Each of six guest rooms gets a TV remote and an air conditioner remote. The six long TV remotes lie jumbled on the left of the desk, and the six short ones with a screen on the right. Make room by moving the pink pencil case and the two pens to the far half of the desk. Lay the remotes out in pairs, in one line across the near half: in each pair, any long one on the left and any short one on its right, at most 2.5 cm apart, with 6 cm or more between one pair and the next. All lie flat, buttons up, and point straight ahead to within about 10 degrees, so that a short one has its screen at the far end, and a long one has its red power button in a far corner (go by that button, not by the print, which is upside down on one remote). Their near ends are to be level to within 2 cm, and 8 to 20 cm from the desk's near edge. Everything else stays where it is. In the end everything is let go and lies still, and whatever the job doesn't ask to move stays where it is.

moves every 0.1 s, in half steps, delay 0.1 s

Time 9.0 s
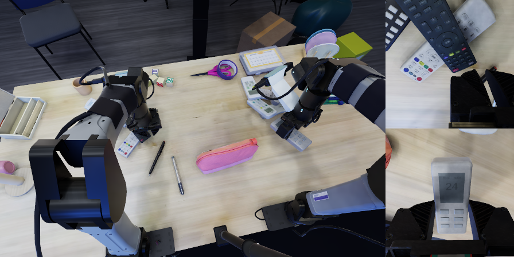C566 R589647305508599485586501551050 L465656311500600498598501518030

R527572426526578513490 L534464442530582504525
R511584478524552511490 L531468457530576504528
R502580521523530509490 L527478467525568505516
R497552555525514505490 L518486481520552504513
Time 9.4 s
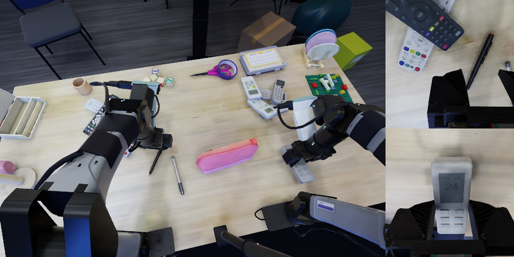C566 R593658288500599486597503523050 L470652300500600507599501483070

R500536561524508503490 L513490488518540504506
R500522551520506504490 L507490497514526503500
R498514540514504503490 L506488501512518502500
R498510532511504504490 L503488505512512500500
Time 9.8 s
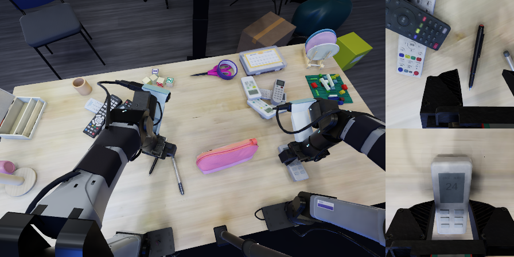C566 R593662292501600492598501521050 L472652298500600510596503470075

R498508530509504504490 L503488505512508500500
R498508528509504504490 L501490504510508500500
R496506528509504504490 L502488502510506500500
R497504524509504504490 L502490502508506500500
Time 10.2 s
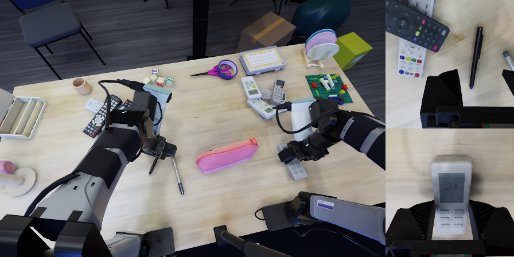C566 R593662293500600493598502520050 L472651299500599512595504468075

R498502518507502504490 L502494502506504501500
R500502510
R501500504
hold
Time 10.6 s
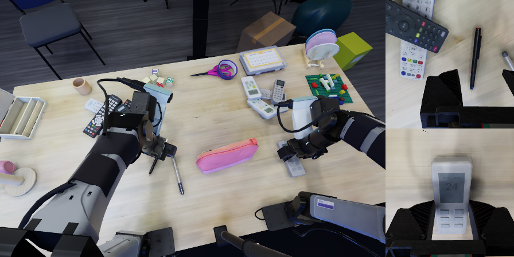C566 R593663296498600497598502519050 L472650299501599515594504467075

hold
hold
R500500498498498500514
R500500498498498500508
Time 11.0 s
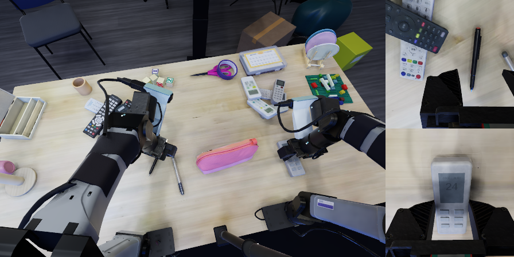C566 R593663296498600497598502519050 L472650299501599515594504467075

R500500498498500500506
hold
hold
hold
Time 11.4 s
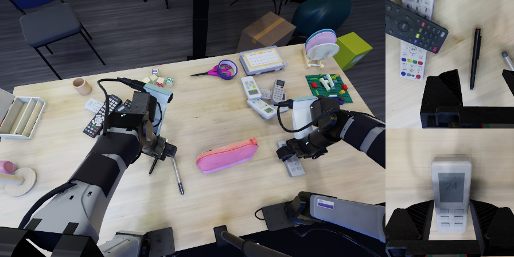C566 R593663296498600496598503519057 L472650299501599515594504467075

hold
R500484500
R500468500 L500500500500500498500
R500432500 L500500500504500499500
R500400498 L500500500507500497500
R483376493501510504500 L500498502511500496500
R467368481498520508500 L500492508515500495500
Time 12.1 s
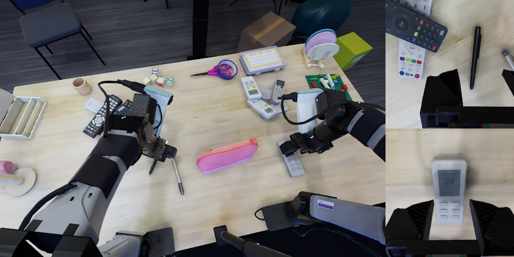C566 R594651300499600499598502518057 L472652298501599515594505467075

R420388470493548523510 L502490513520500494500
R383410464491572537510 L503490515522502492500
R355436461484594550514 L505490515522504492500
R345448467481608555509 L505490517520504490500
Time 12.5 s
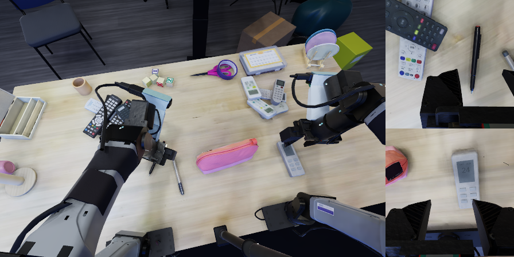C566 R581637299486599502599514494071 L472651297502597523594506466075

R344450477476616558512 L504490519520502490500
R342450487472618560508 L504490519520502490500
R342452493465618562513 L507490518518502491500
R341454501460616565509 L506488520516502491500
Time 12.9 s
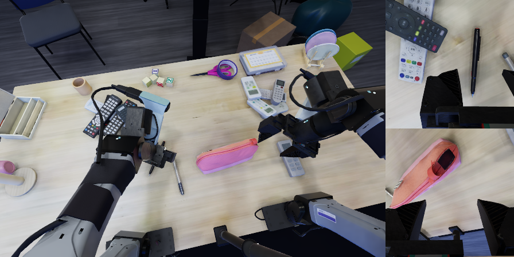C566 R559631295462593503577533445086 L472651297504595530594507466075

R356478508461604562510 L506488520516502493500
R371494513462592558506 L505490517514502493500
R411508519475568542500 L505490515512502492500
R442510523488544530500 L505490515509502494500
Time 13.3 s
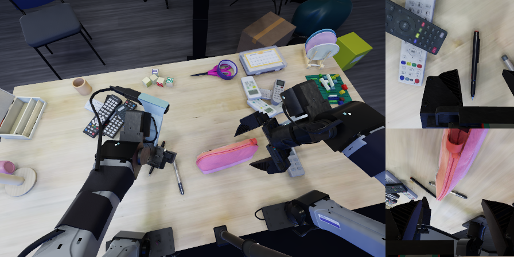C566 R541633292445583504538530412096 L472651298505594534594507466075

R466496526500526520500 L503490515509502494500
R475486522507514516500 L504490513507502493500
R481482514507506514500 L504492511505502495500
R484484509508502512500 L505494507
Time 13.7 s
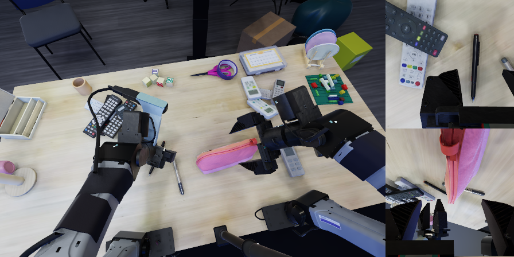C566 R539635295442581509526529408096 L472650299507593536594506466075

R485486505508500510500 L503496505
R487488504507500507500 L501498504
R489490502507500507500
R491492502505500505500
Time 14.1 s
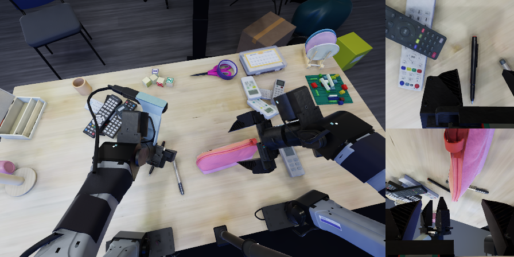C566 R538634295439579511525531408096 L473650299508593537594505465075

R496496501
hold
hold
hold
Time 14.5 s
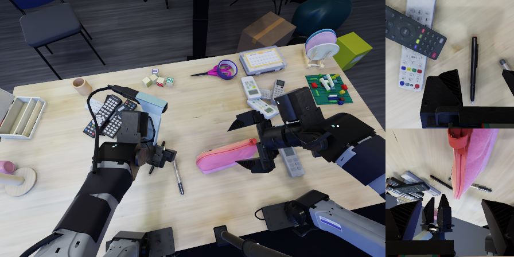C566 R537633296438578512524533409096 L473650299508593537594505465075

hold
R505520505491496492500 L498504500498500500491
R508538510482494486500 L498510500496498501491
R508564510469494482500 L496526497492498500472
R505576505463494480500 L497540493485498501477
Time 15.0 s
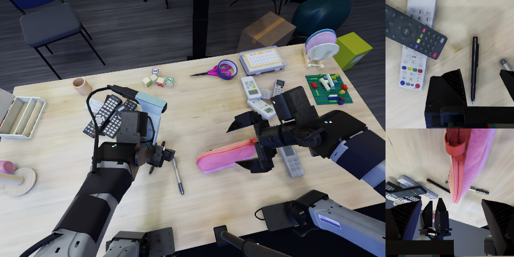C566 R537639296442581504527524407096 L473651299508593536594505466056

R506578499461496480500 L496550491484498501481
R505580497459496480500 L494554489481498502492
R504558501470496486500 L494548489484498501500
R504538503482496490500 L496544487485498501500
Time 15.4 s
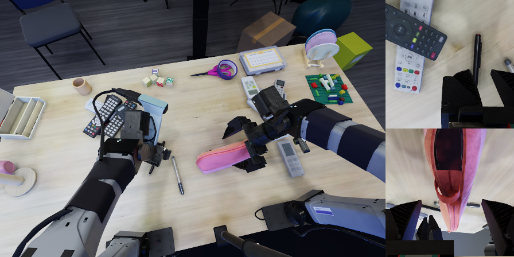C566 R537653296450586486530502405096 L472657299508595529594503466037

R504518501493496496500 L496538487487498502500
R501512504 L497536485487500502500
R504514503 L497534483487498502500
R504518501495498497500 L498532481487498502500
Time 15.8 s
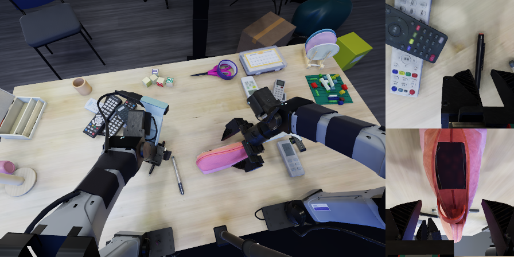C566 R536654297450586485530501405096 L472661299507596525594502466037

R507518497493498496500 L497526483489498502500
R507518493493498496500 L497524483489498502500
R508514491493498496500 L497522483490498500500
R508514491493498496500 L497520483492498500500
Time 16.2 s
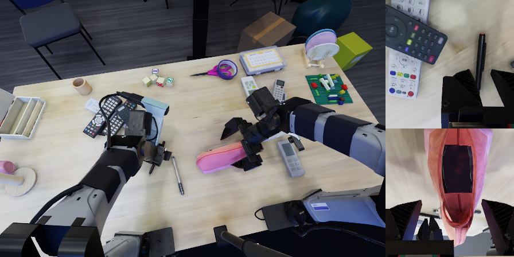C566 R536655298450586486530502405096 L472662298507597524594501466037

R508514489493498496500 L497518483492500500500
R510514490491498496500 L499518484492500500500
R508512489493500496500 L499516484492500500500
R508506491495500497500 L499514485494500501500
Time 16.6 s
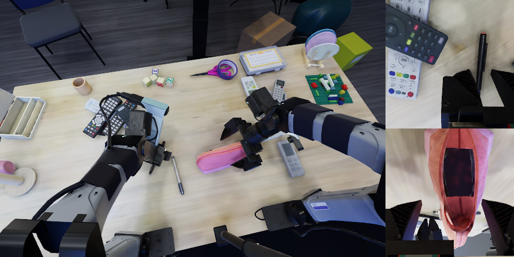C566 R536657297451586484531501405096 L472663298507597523594501466037

R507502493 L499510485
R507502493 L498506489
R505500493 L499502494
R506500491
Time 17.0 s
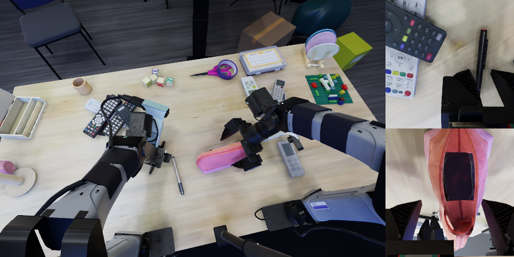C566 R537657298451586484531501405096 L472664297507597521594500466037

R504500491
R504500493
R503500495
R503500496
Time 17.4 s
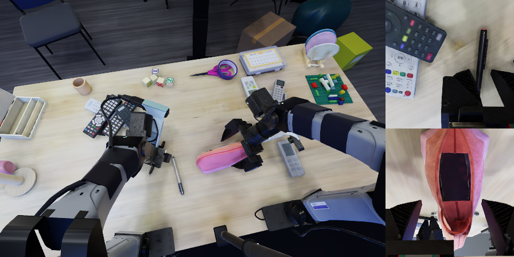C566 R537657297451586483531499405096 L472664297507597521594500466037

hold
hold
hold
hold
R500500502500500500460 L500500498500500500463
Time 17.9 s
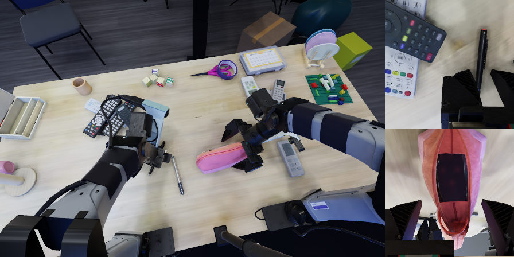C566 R537657296452586483531498405096 L472664297507597521594500466037

R500500502500500500460 L500500498500500500463
R500500502500500500460 L498500498498500500486
R500500502500500500460 L498500498500500502489
R500500502500500500460 L500500498500500502489
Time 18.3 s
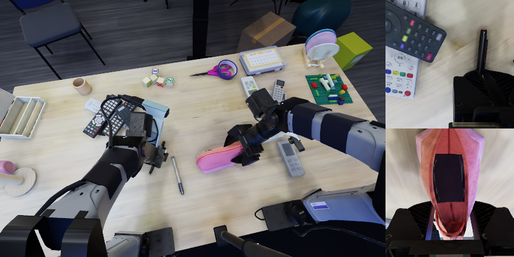C566 R537657296452586483531498405052 L472664297507597521594500466013

R500500502500500500460 L498500500500500502489
R500500502500500500460
R500488502 L498478500
R500474502 L498456498
R497440504 L478414510502496502490
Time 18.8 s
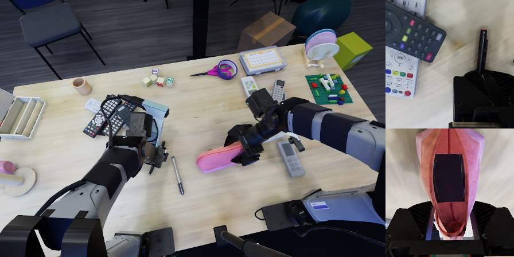C566 R537657296452586482531497405052 L472664295507598519594500466013

R494406509 L456376526505492503490
R478400549509502504490 L408384551511486504490
R465412574511504504490 L371414554509482506490
R454444595509506504490 L351452543503480507490
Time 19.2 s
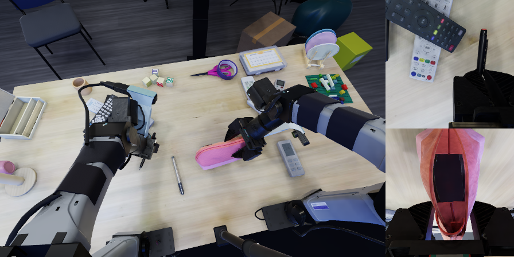C566 R535644302451586484531500405052 L459648302503597525597503476013

R450476604505506503490 L352472546501482506490
R447494610504508503490 L356476555503486505490
R447492614505508503490 L355468563507486505490
R443484621509510506490 L350462568511484506490
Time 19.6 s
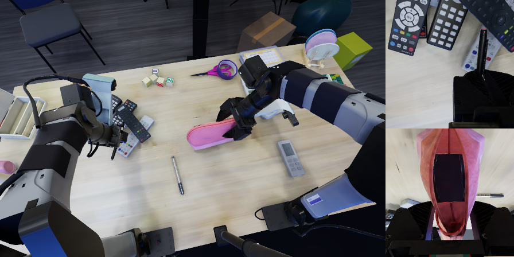C566 R527643318450586486529502404052 L433645308497597524599506490013

R441482623511510506490 L350462568511484506490
R441486621509510506490 L352466566511484504490
R441488621509510506490 L352470566512484502490
R441490619507510505490 L352472564512482502490
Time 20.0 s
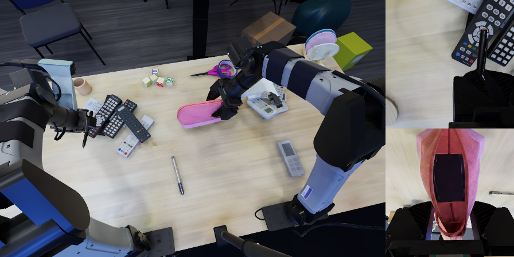C566 R518642338447585493526508404052 L407640318489596527599510503013

R444490617507510505490 L352474564512482500490
R445500611505508503490 L359500561509482498490
R449514604502508502490 L366528557505482493490
R466544567495506497490 L406588540495486485490
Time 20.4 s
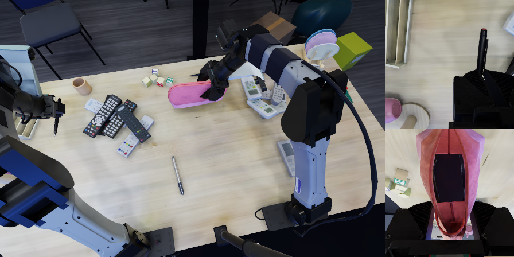C566 R509642357444583498522513403052 L380638328482593531598514516013

R482568529487506493490 L444634523486490477490
R496568499484504491490 L488634508484494476490
R496550499489504492490 L507608504488496479490
R493524507497504495490 L509558504495498487490
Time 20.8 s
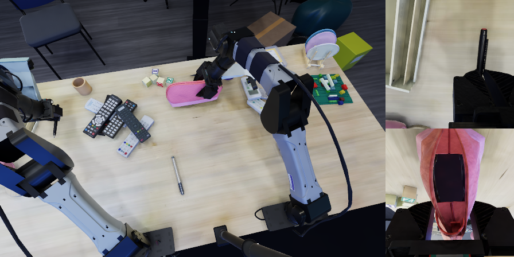C566 R508654360448585492521504402052 L373659330490597521598506518013

R492510511 L502526513502498492490
R491502513 L498510518505498497490
R491502513 L501508515505498497490
R491502513 L502510513505498495490
